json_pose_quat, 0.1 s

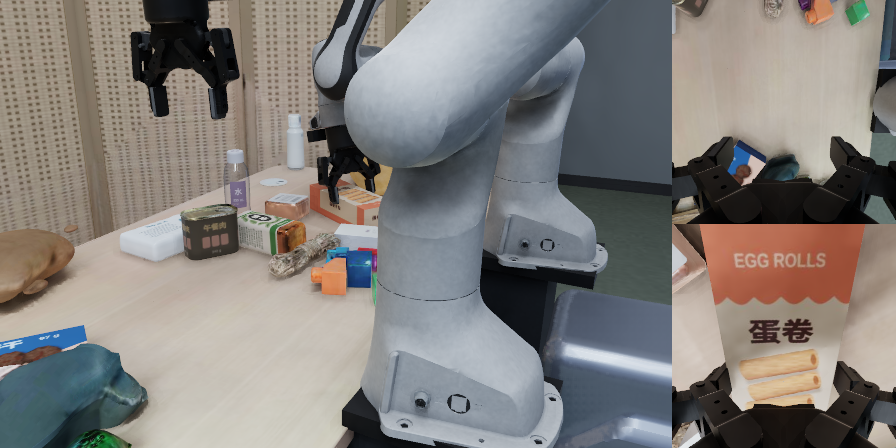R 362 -293 50, -23 8 -97, -48 -88 4, 85. L 324 243 309, -4 -1 -100, -100 -2 4, 85. Camera -192 812 424, 45 -83 -33, -88 -48 0
{"right": {"position": [0.362, -0.293, 0.050], "rotation": [0.013, -0.961, 0.247, 0.122], "gripper": 0.085}, "left": {"position": [0.324, 0.243, 0.309], "rotation": [0.019, 0.713, -0.700, -0.010], "gripper": 0.085}}

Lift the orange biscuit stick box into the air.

{"right": {"position": [0.365, -0.289, 0.039], "rotation": [0.031, -0.960, 0.249, 0.127]}}
